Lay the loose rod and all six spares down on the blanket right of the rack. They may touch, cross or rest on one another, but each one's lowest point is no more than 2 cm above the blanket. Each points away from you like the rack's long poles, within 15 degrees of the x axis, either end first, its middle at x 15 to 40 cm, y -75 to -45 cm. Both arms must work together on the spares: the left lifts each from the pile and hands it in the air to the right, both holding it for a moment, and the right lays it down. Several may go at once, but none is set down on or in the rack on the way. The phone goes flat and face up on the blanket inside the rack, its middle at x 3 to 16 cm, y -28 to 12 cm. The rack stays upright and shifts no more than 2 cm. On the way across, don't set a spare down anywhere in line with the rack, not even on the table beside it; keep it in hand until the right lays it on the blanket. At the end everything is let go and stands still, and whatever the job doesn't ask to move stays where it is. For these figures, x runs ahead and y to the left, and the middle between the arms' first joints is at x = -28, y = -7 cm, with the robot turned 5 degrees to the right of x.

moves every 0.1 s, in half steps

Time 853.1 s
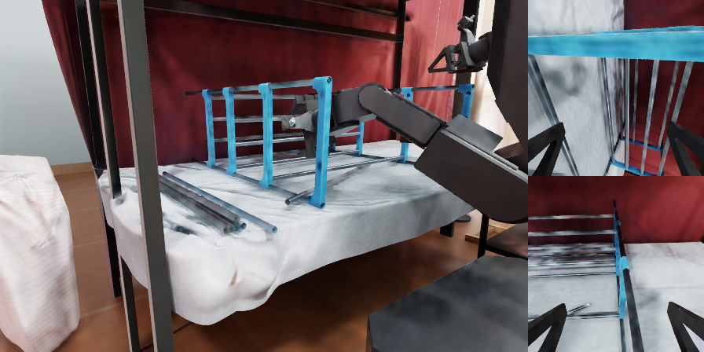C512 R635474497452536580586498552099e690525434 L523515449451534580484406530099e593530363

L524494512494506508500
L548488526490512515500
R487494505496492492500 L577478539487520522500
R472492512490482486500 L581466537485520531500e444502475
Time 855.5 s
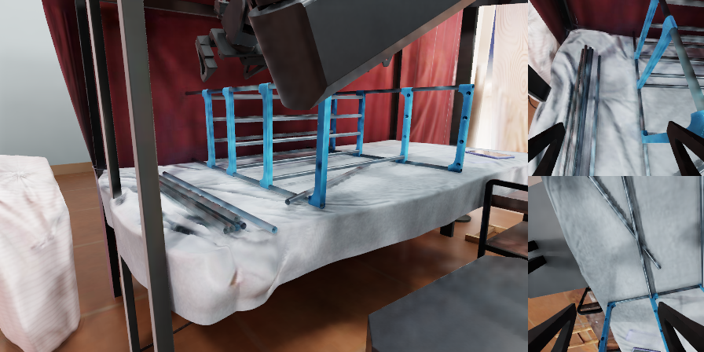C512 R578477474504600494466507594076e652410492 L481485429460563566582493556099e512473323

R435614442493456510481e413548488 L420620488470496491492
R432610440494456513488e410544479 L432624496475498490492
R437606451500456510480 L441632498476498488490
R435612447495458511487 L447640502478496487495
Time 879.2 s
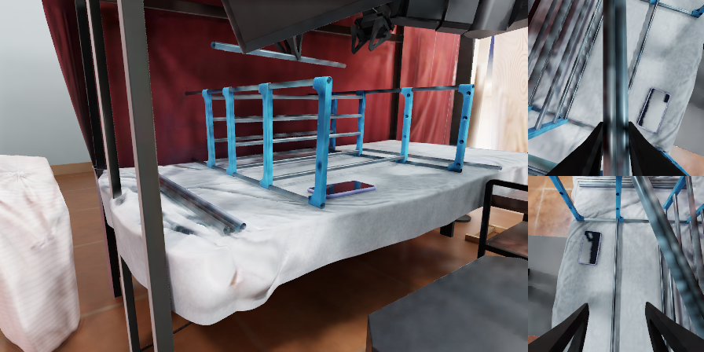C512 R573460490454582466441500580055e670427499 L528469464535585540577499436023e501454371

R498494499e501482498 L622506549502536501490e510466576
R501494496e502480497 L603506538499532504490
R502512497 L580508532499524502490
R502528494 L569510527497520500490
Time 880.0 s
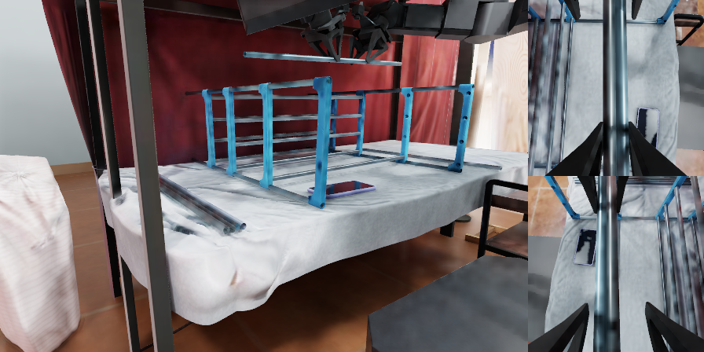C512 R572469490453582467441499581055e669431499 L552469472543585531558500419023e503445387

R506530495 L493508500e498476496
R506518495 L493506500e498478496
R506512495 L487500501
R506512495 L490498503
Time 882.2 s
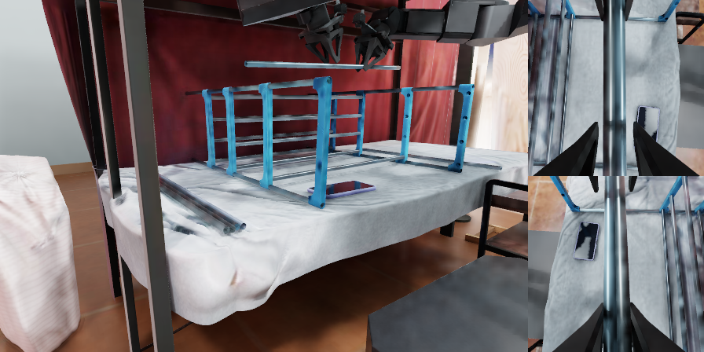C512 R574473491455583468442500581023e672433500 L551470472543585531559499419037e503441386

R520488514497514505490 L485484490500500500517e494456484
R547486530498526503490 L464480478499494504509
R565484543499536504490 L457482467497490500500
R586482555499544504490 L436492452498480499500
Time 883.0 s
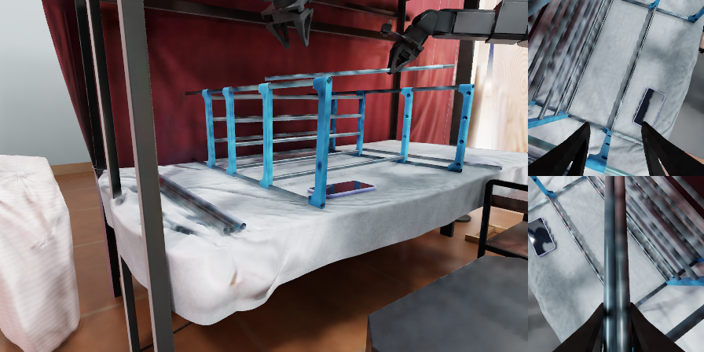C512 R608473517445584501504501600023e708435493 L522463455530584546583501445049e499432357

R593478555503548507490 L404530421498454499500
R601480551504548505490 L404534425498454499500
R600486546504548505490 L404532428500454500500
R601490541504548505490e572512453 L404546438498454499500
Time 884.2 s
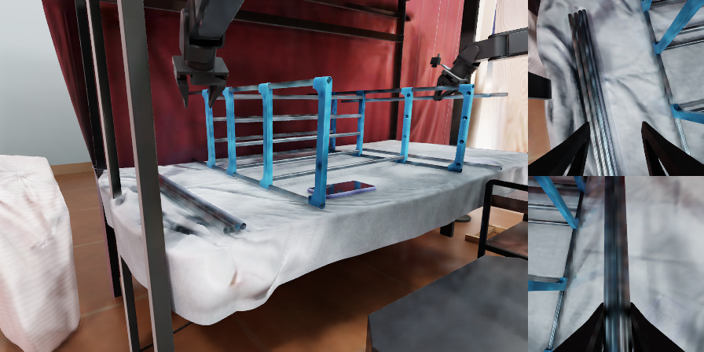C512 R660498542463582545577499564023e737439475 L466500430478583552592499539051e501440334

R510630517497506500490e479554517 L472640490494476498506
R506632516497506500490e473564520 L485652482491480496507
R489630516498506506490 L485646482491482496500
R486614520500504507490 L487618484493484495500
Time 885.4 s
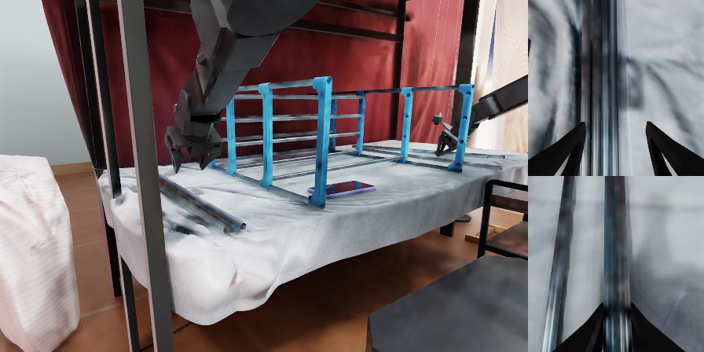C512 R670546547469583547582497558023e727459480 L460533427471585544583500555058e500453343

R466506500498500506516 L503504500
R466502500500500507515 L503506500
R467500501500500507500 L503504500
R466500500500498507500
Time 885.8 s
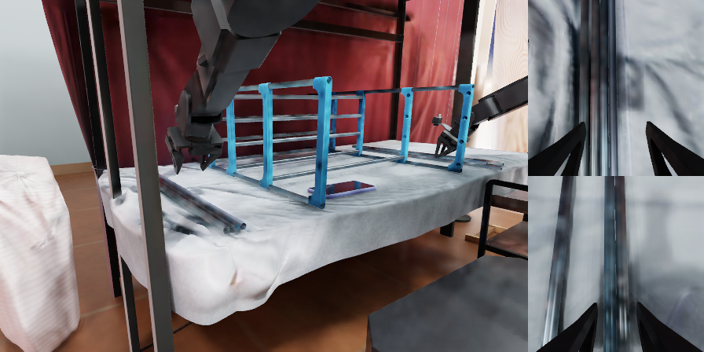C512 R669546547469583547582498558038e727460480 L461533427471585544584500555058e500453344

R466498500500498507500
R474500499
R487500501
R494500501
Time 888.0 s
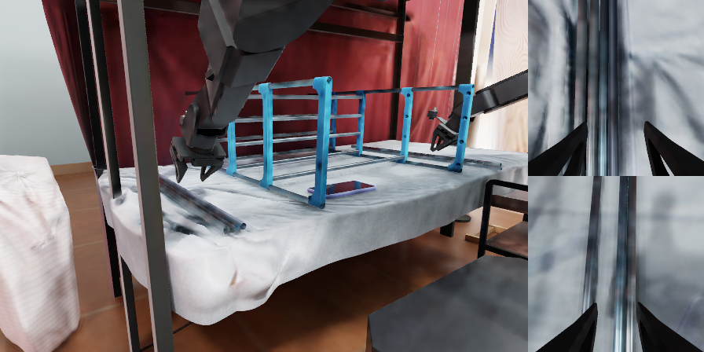C512 R663538544467584543580501560038e729457480 L461540428465584541583508555054e500457347

R491356509508490503500 L505542496495500504500
R483350500508484503500 L497528493
R476348496508480503500 L496524492
R476344496508482503500e530460477 L499524494
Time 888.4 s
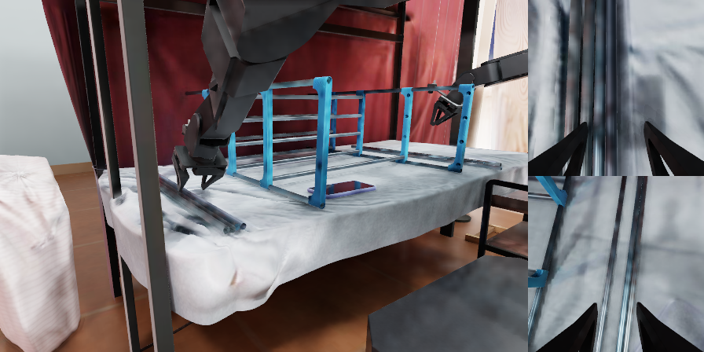C512 R659513543462584538572501569038e734447478 L461544428463584540582510556054e501460349

R477346494508482503500e527468480 L502524494
R470352491508478506500 L503528492
R466358489508476503500 L504532491
R454366485508472503505 L505534489494500498500
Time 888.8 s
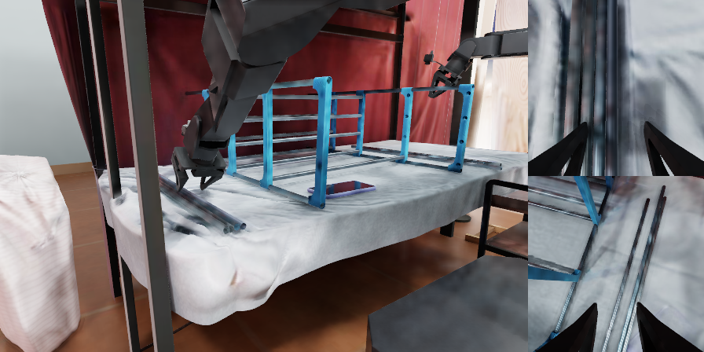C512 R652489539456584531560502580039e735443477 L460545429462583541582510556054e501460350

R439376479509466504505 L506536487492500497500
R417392471507460505509 L508534486493500495500
R399400466504454505507 L509534484493500495500
R408412475505460503509 L509532484492500497500
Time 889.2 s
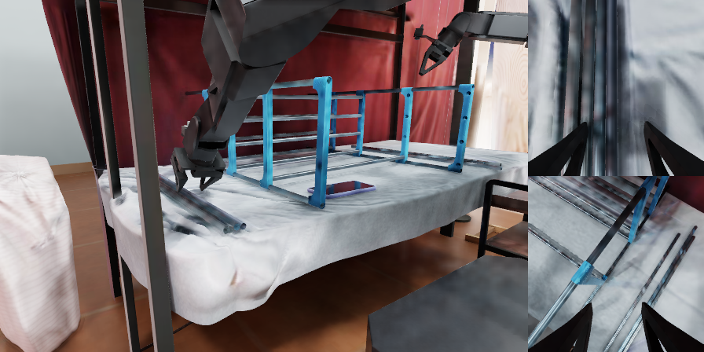C512 R636471531447583517532501595049e728442482 L459545429462583542583510556054e501461350

R425420484507468505506e444494539 L509532484492500497500
R444434490505476503500 L509534484492500497500
R456446493502482504500 L509534484492498497500
R478464500503490502500 L509532484492500497500
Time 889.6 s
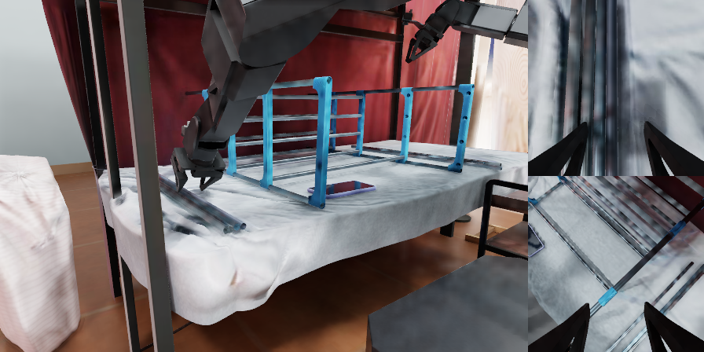C512 R625463527444583507515502599053e719442488 L459545429462582542583510556054e501461350

R497476508 L510534485493500495500
R506484509 L509534484492500497500
R504484508 L509532484492500497500
R504484508 L509532484493500495500
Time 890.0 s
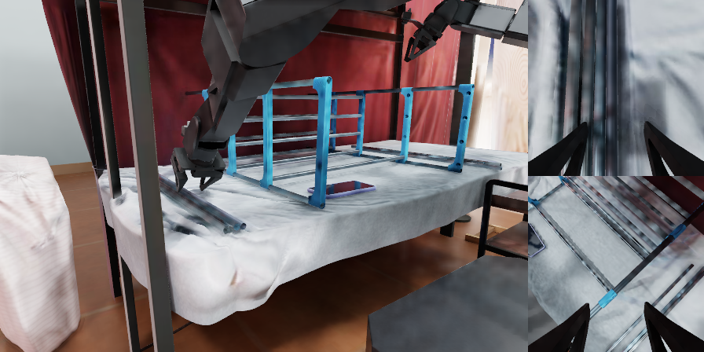C512 R624462528444582507514501599053e718441489 L459545429462582542583510555054e501461350

R504484505 L509532484493500495500
R504488505e508470496 L508532481495498494480
R503494502e508468496 L510530482497498490480
R510504502 L515530486498500489473
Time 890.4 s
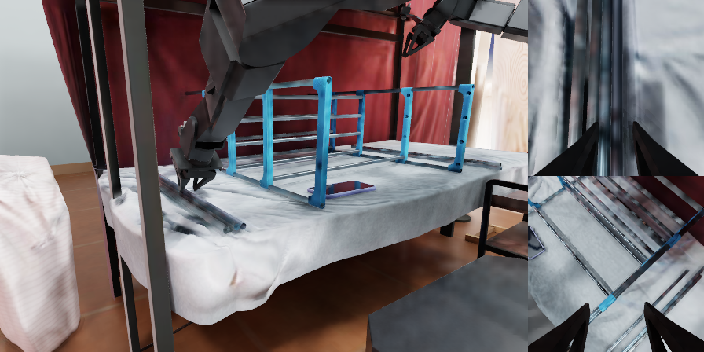C512 R623458528443581508513499599053e718438489 L458545429462582542582509557033e501461350

R515510503 L518530488498502489485
R509508501 L520526489499502487480
R503508500 L520526489498502489485
R500508497e504476498 L522514489497502490484
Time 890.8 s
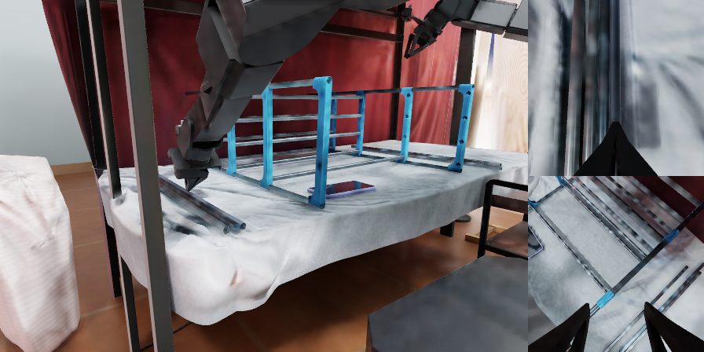C512 R624459528443582509514499599053e719438489 L458544429466583545583503556000e501460350

Re505474496 L518500485496502492500
R505492503 L515466486497502493500
R499488502 L510434490
R496492499 L505422503
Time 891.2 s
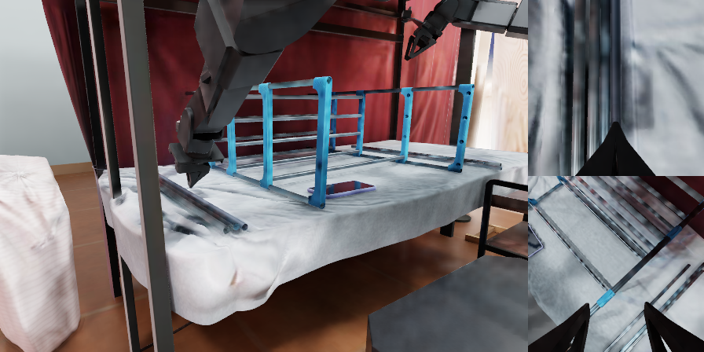C512 R625460528444583508514500599053e719435488 L460540425470586541583502556000e501457346

R497494500 L501422516506502499500e500474473
R498496499 L507454515505502496500e501490484
Re501486498 L506480509
Re501488498 L505500496
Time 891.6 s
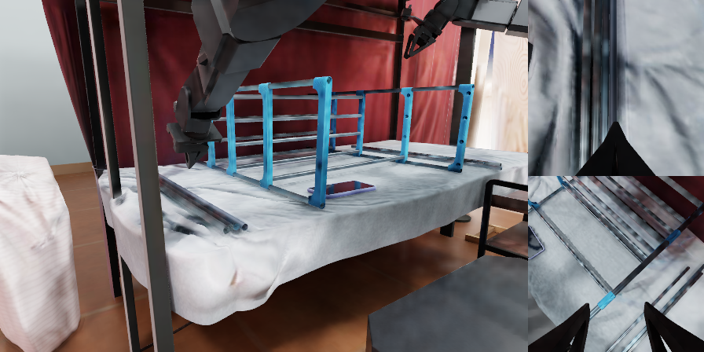C512 R624459528443582508514500599053e719434488 L460531428471585544583500556000e500454343

R504502501 L505502493
L503500495
L503500495
hold
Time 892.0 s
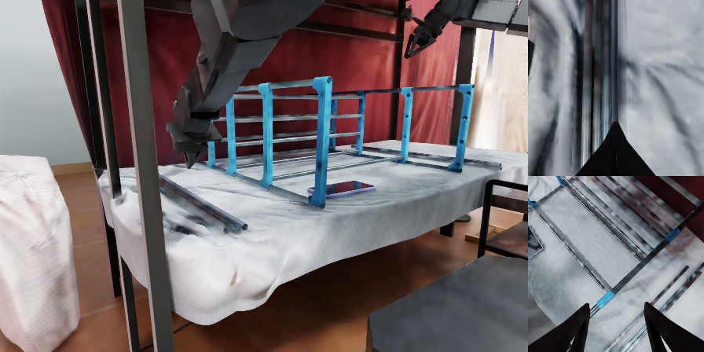C512 R624459528443582508514500599053e719433488 L460531427470585544583500556000e500454343

hold
hold
hold
hold
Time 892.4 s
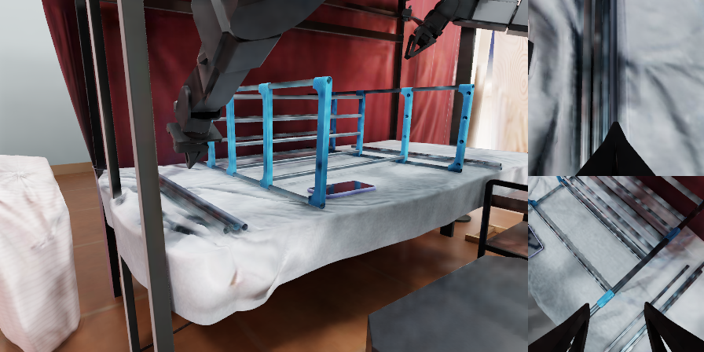C512 R624460528444582508514500599053e719433488 L460531427471585544583500556000e500454343

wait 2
L502510501499500502514
L502518501499500504510
L507534505497500505524
L506542502495500504515
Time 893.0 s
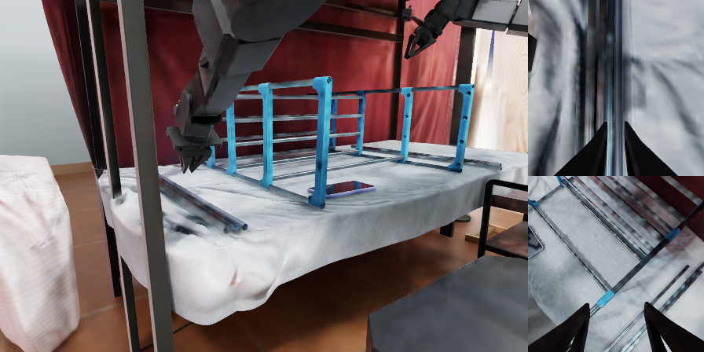C512 R624460528444582508514500599053e719433488 L460534426468585543583503556020e501455343

L510546510496502502525
L505546506495500504517
L496542499497498505521
L494538498497498505513
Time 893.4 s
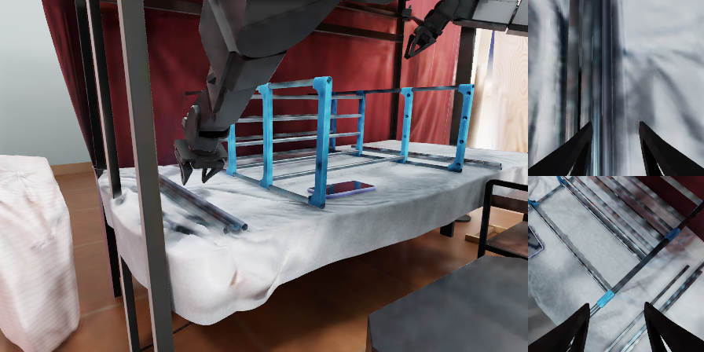C512 R624459528444582508514500599053e719433488 L462541428467585542583506555048e501459346

L497532498496498502507
L497526500
L494522501
L494522498
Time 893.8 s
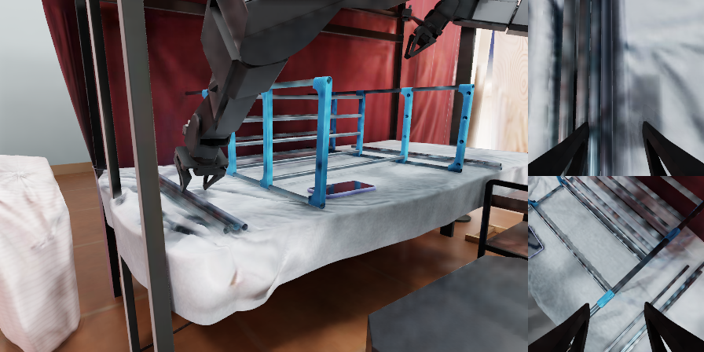C512 R624459528444582508514500599053e719433488 L462545428466585541583507555051e501461348

L494522498
L497522498
L497526498
L500530497
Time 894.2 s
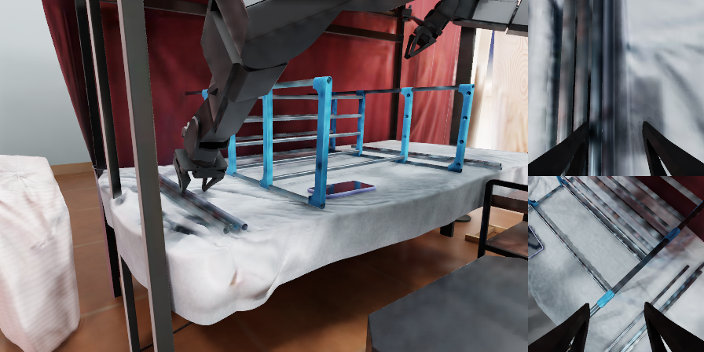C512 R624459528444582508514500599053e719433488 L461546428465584542583507556051e501461349

L501530496
L502526494
L500524493
L500524493
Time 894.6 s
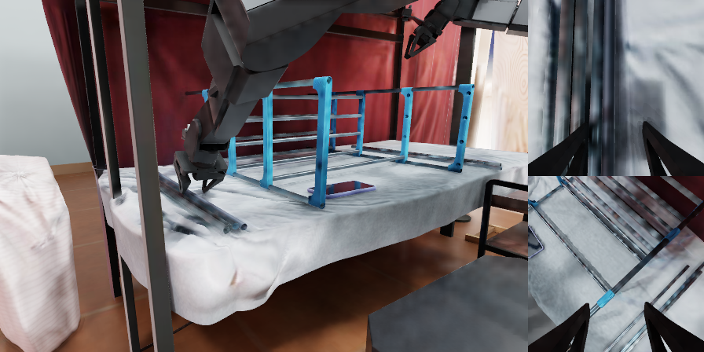C512 R624459528444582508514500599053e719433488 L461547428465584542583507555051e501462349

L500524493
L500522493
L500524493
L500524493
L501524491
L500522493
L502524494
L502524494
L502524494
L502524494
L502522494496498499493
L502522494497498498493
L503520495498500496484
L507520497498500496488
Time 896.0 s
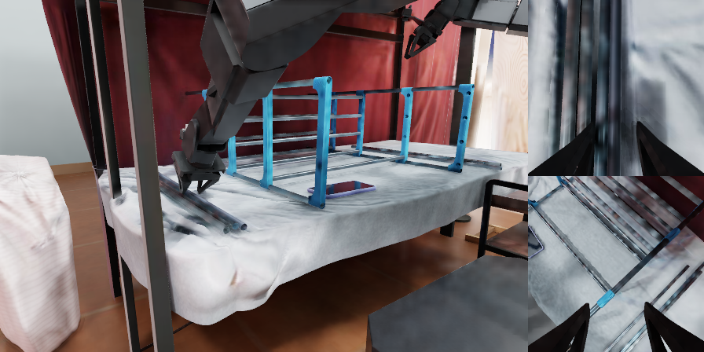C512 R624459528444582508514500599053e719433488 L460546427464584541582507556036e501462349

L510518500501502496482
L515518503502502494489
L512516501500500493483
L506512499499498494486
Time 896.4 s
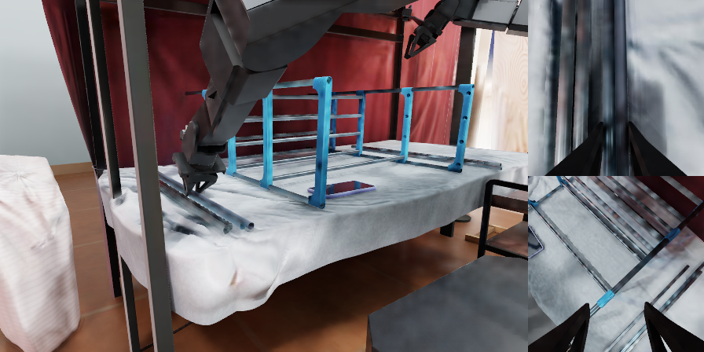C512 R624459528444582508514500599053e719433488 L461547428466584543583505555023e501462349

L504510501501500496477
L504508501501500496477
L504490501501498496477
L504470501
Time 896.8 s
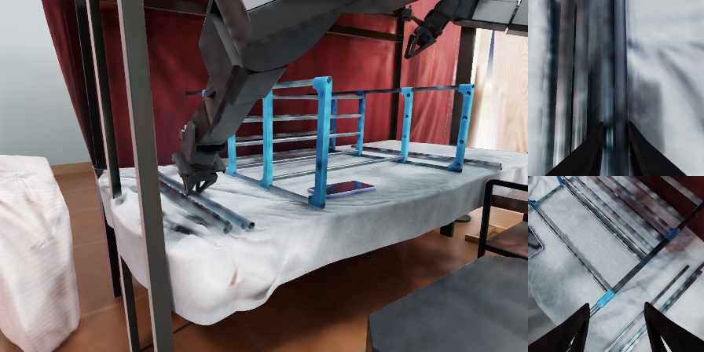C512 R624459528444582508514500599053e719433488 L461547428468585542583503556023e501461348

L503442502501500496490
L501416506505502496490
L494412513507502500490
L493418517509500501490
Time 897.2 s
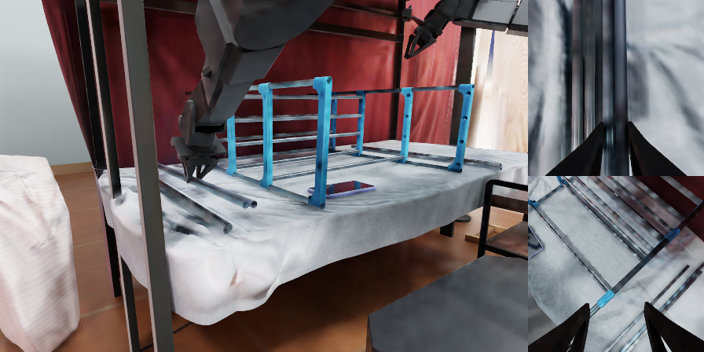C512 R624459528444582508514500599053e719433488 L462537425471587541583502555023e501456344

L496446519509500501490
L499468516506500502490
L494480513
L494480513
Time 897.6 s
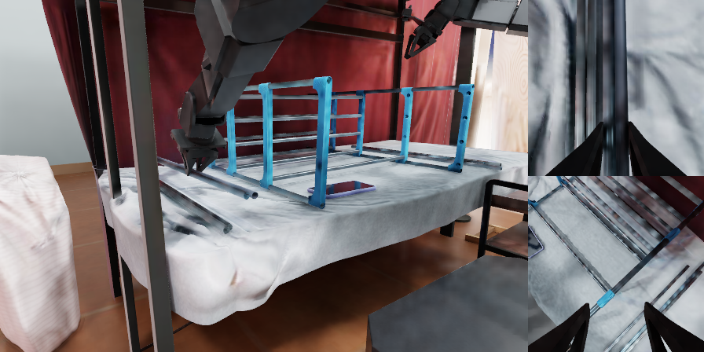C512 R624459528444582508514500599053e719433488 L463535426471586541583501556023e501455343

L494480513506500502490
L494480513
L495484511
L497488508
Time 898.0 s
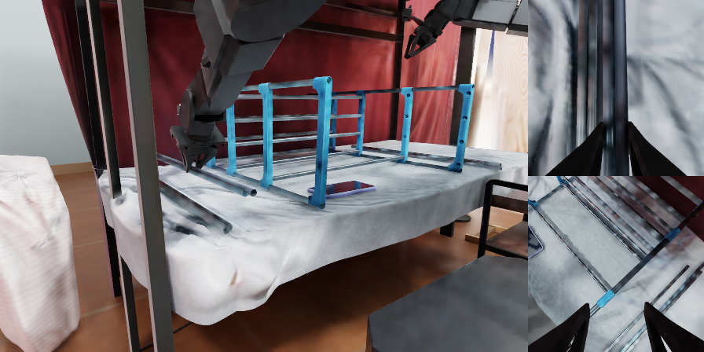C512 R624459528444582508514500599053e719433488 L462533427471586543583501556023e500455343

L500494503
hold
hold
hold
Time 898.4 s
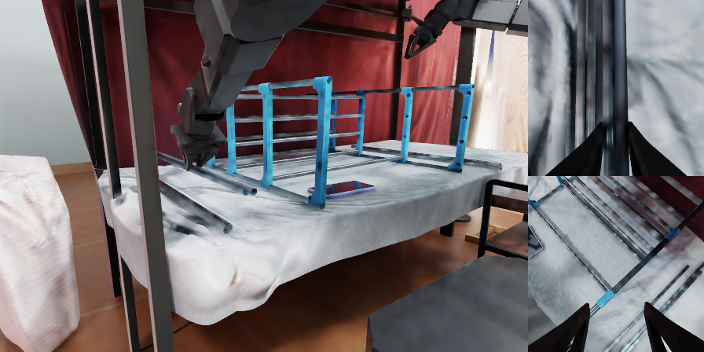C512 R624459528444582508514500599053e719433488 L462532428471585543583500556023e500454343

hold
hold
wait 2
R475500483500490500500 L502472501
R450500463500480500500 L505442503500502500490
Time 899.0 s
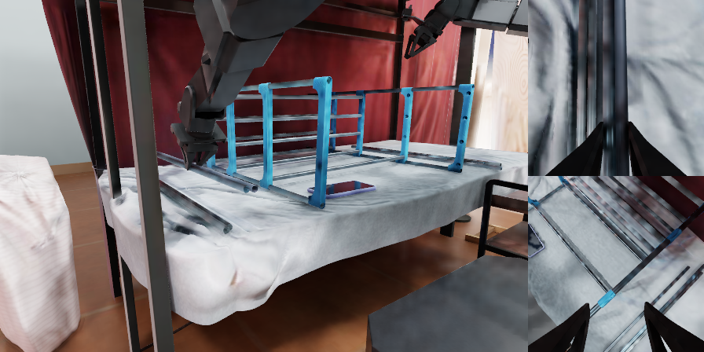C512 R624459527443582507512500599053e718433489 L463530427471586542583500555023e500453342

R418500440500466500500 L506400509502504501490
R388502419500456500500 L508382510503506502490
R372502408499450502500 L514368515505508503490
R375500407500448500500 L518366513502508501490
